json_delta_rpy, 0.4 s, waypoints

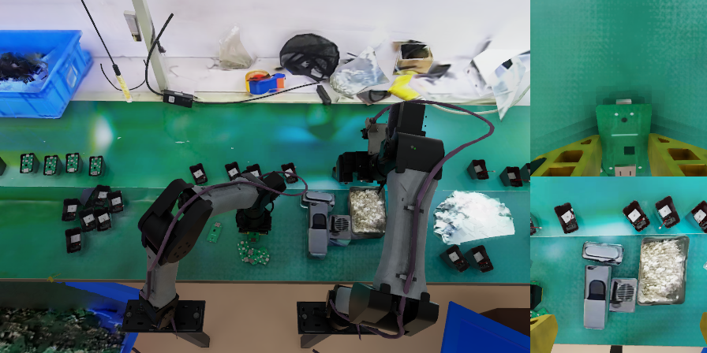R 270 -269 312, 46 2 -89, 2 -100 -2, 94. L 244 -3 16, -3 1 -100, -5 -100 -1, 30. Camera -139 -31 918, 54 0 -84, 1 -100 1

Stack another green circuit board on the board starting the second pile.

{"right": {"position": {"x": 0.0, "y": 0.1, "z": 0.0}}, "left": {"position": {"x": -1.6, "y": 71.3, "z": 57.1}, "rotation": {"roll": -1.6, "pitch": -2.7, "yaw": -10.9}, "grip": 0.25}}
